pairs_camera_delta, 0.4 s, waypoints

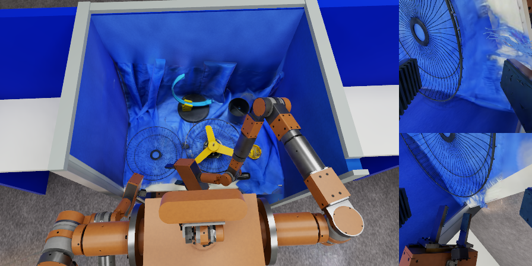R -118 187 1131, -75 4 66, 40 82 41, 88. L -279 227 1154, 5 -25 97, -35 90 25, 62. Camera 1238, 0 -37 -93

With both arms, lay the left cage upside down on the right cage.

R: position x=-2 y=+20 z=+35 rotation rx=-7.4 ry=+5.6 rz=+2.5 | L: position x=+0 y=+0 z=+0 rotation rx=+0.0 ry=-0.1 rz=+0.1 grip=+1
